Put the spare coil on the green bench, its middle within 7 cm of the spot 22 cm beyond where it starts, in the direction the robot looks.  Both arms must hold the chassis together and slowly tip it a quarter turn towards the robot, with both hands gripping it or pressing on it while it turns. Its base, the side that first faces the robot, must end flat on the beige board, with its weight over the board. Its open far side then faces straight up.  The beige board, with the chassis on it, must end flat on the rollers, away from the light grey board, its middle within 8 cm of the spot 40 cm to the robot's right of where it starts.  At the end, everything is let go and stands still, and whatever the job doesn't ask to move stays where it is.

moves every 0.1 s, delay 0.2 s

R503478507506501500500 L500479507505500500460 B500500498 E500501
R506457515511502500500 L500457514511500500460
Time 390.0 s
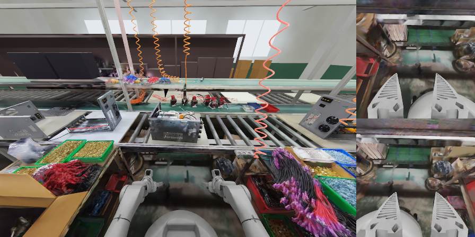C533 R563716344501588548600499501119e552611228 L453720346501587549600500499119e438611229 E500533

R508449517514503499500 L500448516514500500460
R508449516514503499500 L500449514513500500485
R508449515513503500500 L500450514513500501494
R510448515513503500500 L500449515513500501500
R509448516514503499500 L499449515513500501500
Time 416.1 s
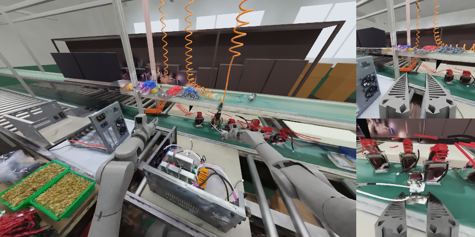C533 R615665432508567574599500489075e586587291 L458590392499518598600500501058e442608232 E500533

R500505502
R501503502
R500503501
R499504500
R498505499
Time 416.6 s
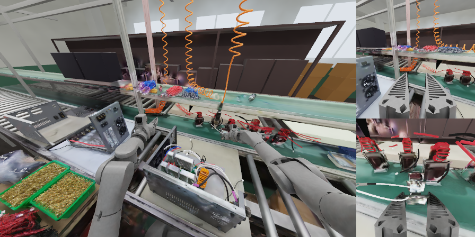C533 R615666433507567574599500490075e585586293 L458590392499518598600500501058e442608232 E500533

R498504500
R498504500
R499503499
R499504499
R499505499
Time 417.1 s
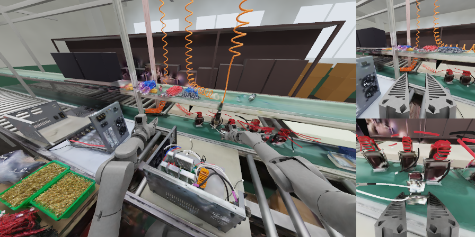C533 R615667434507567574599500490075e584585294 L458590392499518598600500501058e442608232 E500533

R499505499
R498503499
R498503499
R499504499
R499505499
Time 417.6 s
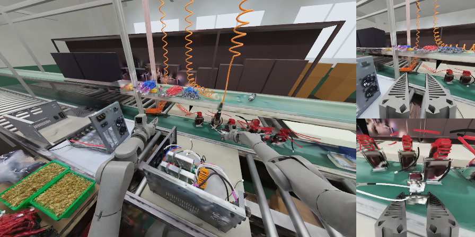C533 R615668434507567574599500490075e584585295 L458590392499518598600500501058e442608232 E500533

R499503500
R498502499
R498502498
R499503498
R500505496
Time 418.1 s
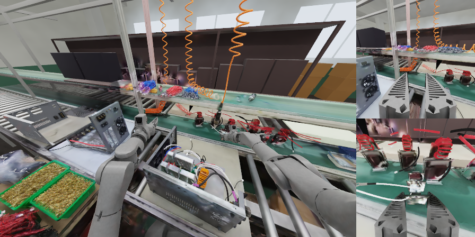C533 R615669434507566574599500490075e583585295 L458590392499518598600500501058e442608232 E500533

R500503498
R499502498
R500502498
R500502498
R501501499
R501501499
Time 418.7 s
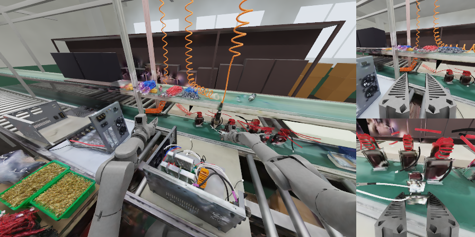C533 R615669434507566574600500491075e583585295 L458590392499518598600500501058e442608232 E500533

R501501499500500500522
R501501499500500500522
R501501499500500500520
hold
hold
hold
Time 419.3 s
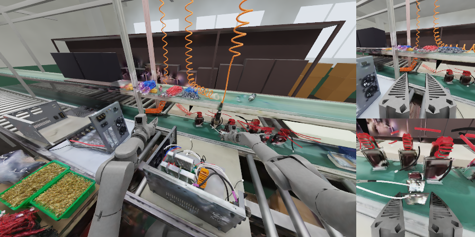C533 R615670433507567574600500491095e583585295 L458590392499518598600500501058e442608232 E500533

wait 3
R499497494
R498495489
R500496484
R500497483
R501497485
R500497486
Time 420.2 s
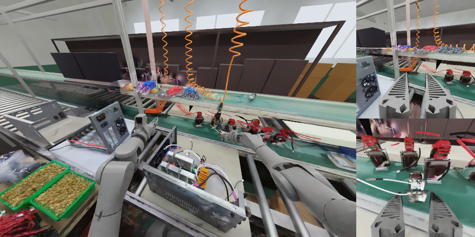C533 R614667430507566575600499491095e587589289 L458590392499518598600500501058e442608232 E500533

R500495486
R500495485
R500496484
R500496485
R498484478502501500500
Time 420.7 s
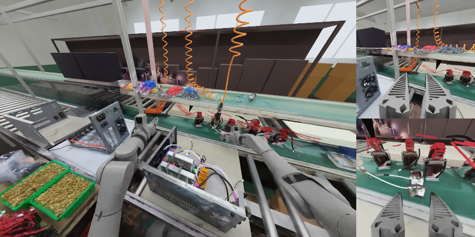C533 R613664424507566575600499491095e591593279 L458590392499518598600500501058e442608232 E500533

R495472470505502500500
R491467465506502499500
R489465465507501499500
R488461468508501499500
R489460469508502499500
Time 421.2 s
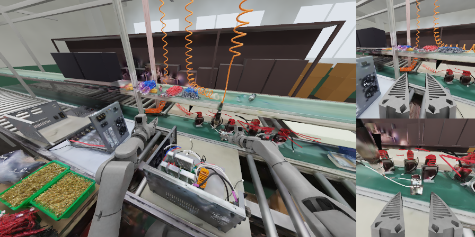C533 R611650413510559580599500488095e595598263 L458590392499518598600500501058e442608232 E500533

R488458472508502499500
R488457474508502499500
R490455476508502499500
R490453478508502499500
R491452480509502499500
